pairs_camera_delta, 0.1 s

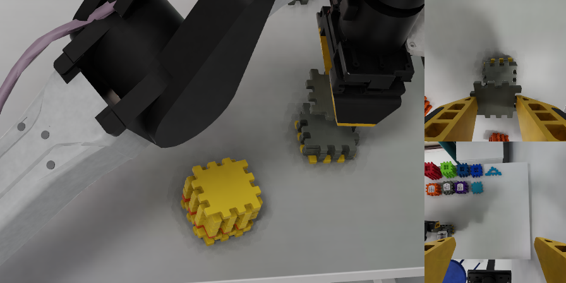R 392 -208 757, -25 12 96, 97 -1 25, 94. L 119 -47 864, -18 55 81, 9 83 -55, 43. Camera 721, 19 -56 -81

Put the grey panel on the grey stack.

R: position x=+0 y=+0 z=+0 rotation rx=+0.1 ry=+0.0 rz=-0.1 grip=+1 | L: position x=+6 y=-2 z=-2 rotation rx=+1.0 ry=-0.7 rz=-1.3 grip=-5
